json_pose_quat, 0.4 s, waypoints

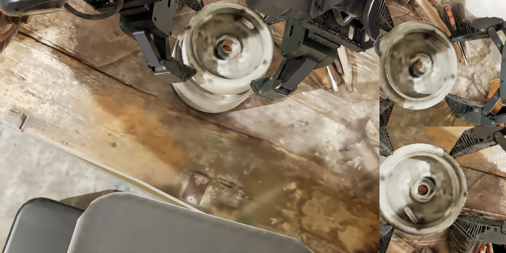R 431 -84 117, -1 29 -96, 100 7 1, 95. L 421 -6 111, 11 -66 -74, -98 -17 2, 95. Camera 121 56 840, 23 -11 -97, 29 -94 17
{"right": {"position": [0.431, -0.084, 0.117], "rotation": [0.104, -0.675, -0.723, -0.103], "gripper": 0.095}, "left": {"position": [0.421, -0.006, 0.111], "rotation": [0.237, 0.716, -0.597, 0.272], "gripper": 0.095}}

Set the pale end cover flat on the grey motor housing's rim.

{"right": {"position": [0.426, -0.076, 0.116], "rotation": [0.112, -0.668, -0.728, -0.106]}, "left": {"position": [0.420, -0.017, 0.118], "rotation": [0.244, 0.706, -0.602, 0.283], "gripper": 0.094}}
